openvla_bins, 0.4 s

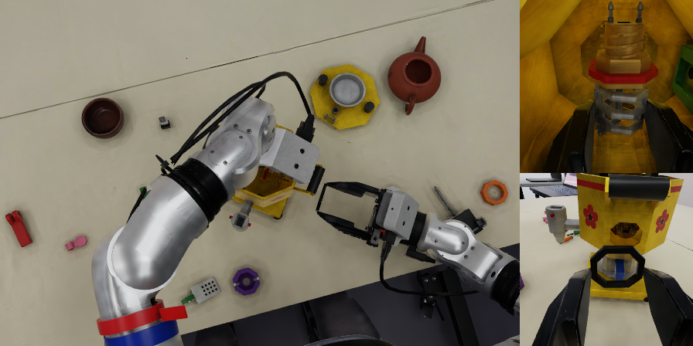R 96 38 755, -94 -31 14, 33 -93 16, 38. L -15 -18 755, 0 22 98, -36 91 -20, 33. Camera 833, 0 -21 -98

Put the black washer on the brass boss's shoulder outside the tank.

127 126 128 127 123 134 0 128 128 128 128 128 128 0
